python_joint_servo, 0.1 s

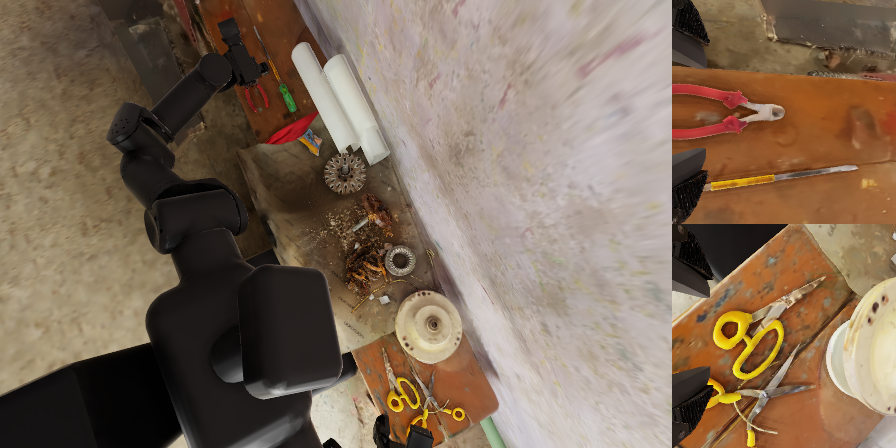R joints 28 -124 47 -134 -63 -11 -14, 174 -360 95, 25 25 -93, 72 -69 1, 62. L joints 32 50 40 -82 114 24 65, 197 762 93, 1 47 -88, 100 -3 0, 70. Camera 164 18 1130, 8 17 -98, 90 -43 0
right.servo_j([0.492, -2.157, 0.821, -2.336, -1.100, -0.189, -0.240])
right.gripper.move(0.062)
left.servo_j([0.556, 0.878, 0.702, -1.436, 1.989, 0.412, 1.135])
left.gripper.move(0.070)

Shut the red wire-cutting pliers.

right.gripper.move(0.064)
left.servo_j([0.556, 0.878, 0.705, -1.441, 1.991, 0.412, 1.137])
